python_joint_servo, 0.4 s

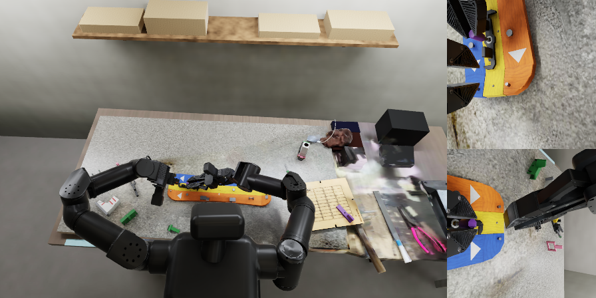R joints 111 -157 -79 -79 -56 1 24, 432 166 59, 2 87 -49, 100 -3 0, 13. L joints -100 65 -113 -114 -47 -36 -50, 428 244 86, 32 -6 -94, 16 99 0, 20. Camera -151 -37 1344, 53 2 -85, 5 -100 0
right.servo_j([1.930, -2.736, -1.380, -1.385, -0.977, 0.026, 0.413])
right.gripper.move(0.013)
left.servo_j([-1.747, 1.137, -1.979, -1.988, -0.821, -0.635, -0.864])
left.gripper.move(0.020)

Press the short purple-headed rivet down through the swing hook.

right.servo_j([1.940, -2.741, -1.376, -1.372, -0.970, 0.016, 0.416])
right.gripper.move(0.000)
